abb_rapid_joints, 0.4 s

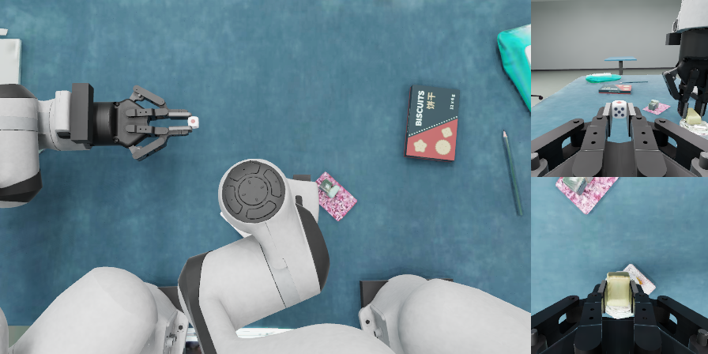R joints -26 -20 95 -163 51 155 68, 193 24 64, 1 -3 -100, -100 3 -1, 24. L joints 48 32 -21 -143 -59 98 124, 345 158 120, 1 -100 -4, -100 -1 -2, 16. Camera 129 32 868, 16 -2 -99, -2 -100 2
T_ROB_R: MoveAbsJ [-26.4,-20.4,95.4,-163.2,50.7,154.9,67.9], vmax, fine, tool0;
T_ROB_R: g_MoveTo 23.6;
T_ROB_L: MoveAbsJ [48.0,31.8,-20.9,-142.7,-58.8,97.7,124.2], vmax, fine, tool0;
T_ROB_L: g_MoveTo 16.0;

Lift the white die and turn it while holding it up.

T_ROB_R: MoveAbsJ [-27.7,-18.6,96.5,-162.2,51.5,156.0,66.9], vmax, fine, tool0;
T_ROB_R: g_MoveTo 0.0;
T_ROB_L: MoveAbsJ [48.0,33.6,-20.3,-140.8,-56.2,95.8,123.0], vmax, fine, tool0;
T_ROB_L: g_MoveTo 0.4;
